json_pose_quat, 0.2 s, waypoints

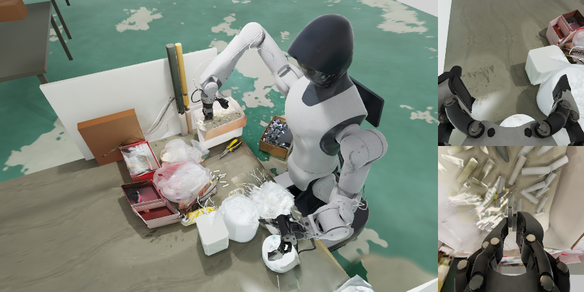R 380 -418 185, 7 0 -100, 0 100 0, 11. L 457 347 294, 92 -25 -30, -26 -97 0, 121. Camera 718 625 1186, -24 -62 -74, -93 38 -2
{"right": {"position": [0.380, -0.418, 0.185], "rotation": [0.033, -0.001, 0.999, 0.001], "gripper": 0.011}, "left": {"position": [0.457, 0.347, 0.294], "rotation": [0.077, 0.798, -0.108, 0.587], "gripper": 0.121}}

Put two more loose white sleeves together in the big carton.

{"right": {"gripper": 0.007}}
